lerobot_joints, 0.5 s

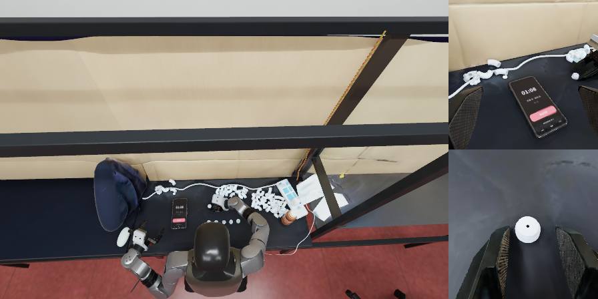R joints -58 -28 71 38 44 0 37, 308 27 9, 14 79 -59, 98 -19 -2, 37. L joints 15 17 73 -37 -21 44 -83, 168 273 184, 89 -38 -23, -39 -92 4, 82. Camera -81 -13 1233, 53 -3 -85, -1 -100 2
{"right_j1.pos": -58.0, "right_j2.pos": -28.2, "right_j3.pos": 70.5, "right_j4.pos": 37.8, "right_j5.pos": 43.8, "right_j6.pos": 0.4, "right_j7.pos": 36.9, "right_grip.pos": 45, "left_j1.pos": 15.1, "left_j2.pos": 17.5, "left_j3.pos": 72.7, "left_j4.pos": -37.5, "left_j5.pos": -21.5, "left_j6.pos": 44.0, "left_j7.pos": -82.9, "left_grip.pos": 100}

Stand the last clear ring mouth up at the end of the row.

{"right_j1.pos": -58.3, "right_j2.pos": -27.8, "right_j3.pos": 70.6, "right_j4.pos": 37.5, "right_j5.pos": 43.2, "right_j6.pos": 0.9, "right_j7.pos": 36.8, "right_grip.pos": 45, "left_j1.pos": 15.1, "left_j2.pos": 17.5, "left_j3.pos": 72.7, "left_j4.pos": -37.5, "left_j5.pos": -21.5, "left_j6.pos": 44.0, "left_j7.pos": -82.9, "left_grip.pos": 100}
